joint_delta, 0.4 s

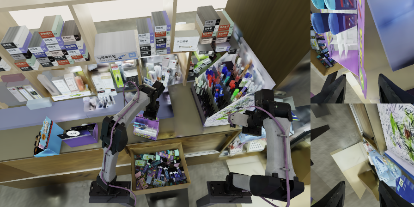R joints -11 75 89 -92 0 -86, 223 -351 284, 21 -4 -98, 95 -24 21, 40. L joints -32 121 116 -80 0 -107, 360 85 167, 6 -4 -100, 96 -25 7, 39. Camera -133 43 1016, 56 3 -83, 0 -100 -3

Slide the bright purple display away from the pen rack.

R500500500500500500501 L501530497496498506495
